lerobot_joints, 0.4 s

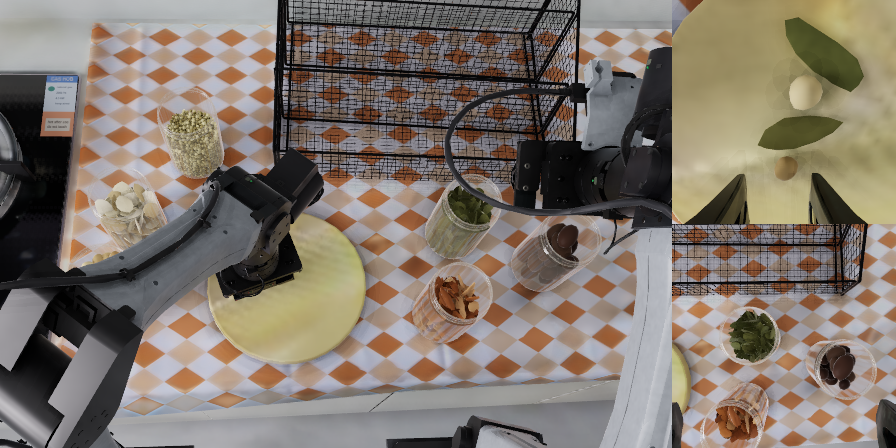R joints -14 77 98 -83 -6 -10, 276 -281 304, 46 -2 -89, -4 -100 0, 97. L joints -37 102 68 -57 0 -57, 246 43 48, -2 0 -100, 34 -94 -1, 32. Camera -2 6 878, 37 -8 -93, -3 -100 7
{"right_j1.pos": -14.0, "right_j2.pos": 77.3, "right_j3.pos": 97.7, "right_j4.pos": -83.4, "right_j5.pos": -5.7, "right_j6.pos": -10.4, "right_grip.pos": 99, "left_j1.pos": -37.0, "left_j2.pos": 102.2, "left_j3.pos": 68.2, "left_j4.pos": -56.7, "left_j5.pos": 0.4, "left_j6.pos": -57.0, "left_grip.pos": 32}

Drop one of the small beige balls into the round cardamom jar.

{"right_j1.pos": -14.0, "right_j2.pos": 77.3, "right_j3.pos": 97.7, "right_j4.pos": -83.4, "right_j5.pos": -5.7, "right_j6.pos": -10.4, "right_grip.pos": 100, "left_j1.pos": -37.0, "left_j2.pos": 103.8, "left_j3.pos": 66.7, "left_j4.pos": -53.2, "left_j5.pos": 0.3, "left_j6.pos": -56.9, "left_grip.pos": 33}
